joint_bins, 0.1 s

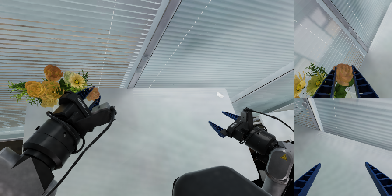R joints 16 -51 -58 -123 89 -80 67, 337 -418 219, 75 29 -60, 37 -93 2, 101. L joints -25 60 20 -146 -110 -68 -74, 407 149 363, 79 -55 -29, -58 -51 -63, 32. Camera 163 200 856, 39 -37 -84, -18 -93 32

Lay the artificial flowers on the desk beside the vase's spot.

128 128 128 128 128 128 128 255 124 131 130 129 132 126 126 0
